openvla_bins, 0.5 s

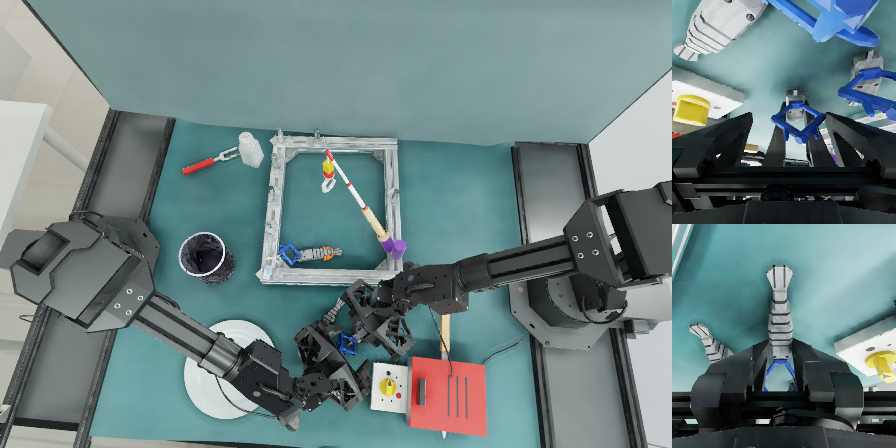R 52 222 756, -26 55 80, 63 72 -29, 19. L 27 239 717, 44 -3 90, -62 -73 28, 71. Camera 802, 1 -36 -93

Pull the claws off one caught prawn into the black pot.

129 127 128 128 129 129 19 128 128 129 128 128 128 253
